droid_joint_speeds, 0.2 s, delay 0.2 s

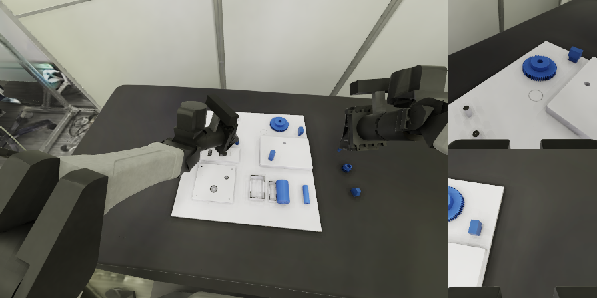R joints -4 118 93 -30 -8 -10, 495 -270 78, 57 9 -81, 14 -99 -1, 9. L joints -16 129 81 20 30 15, 534 25 32, 60 -68 -42, -75 -66 0, 1. Camera 191 13 515, 54 8 -84, 8 -100 -4

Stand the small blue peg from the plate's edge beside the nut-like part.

[-0.28, 0.01, -0.07, -0.01, -0.13, -0.19, 0.97, -0.01, -0.01, 0.00, -0.02, -0.02, 0.02, 1.00]
